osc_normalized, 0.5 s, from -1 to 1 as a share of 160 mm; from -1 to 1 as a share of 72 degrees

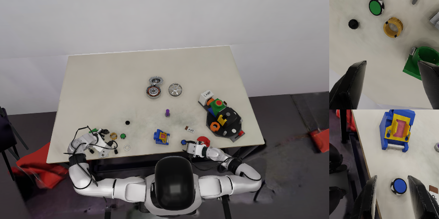R 232 -93 65, 43 77 -47, 89 -27 36, 39. L 287 323 121, 49 -15 -86, -56 71 -44, 60. Camera -100 35 1049, 49 -3 -87, -5 -100 0

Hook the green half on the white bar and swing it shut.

[0.000, 0.000, 0.000, 0.000, 0.000, 0.000, 0.05, -0.050, 0.181, -0.086, 0.244, 0.042, -0.043, -0.46]
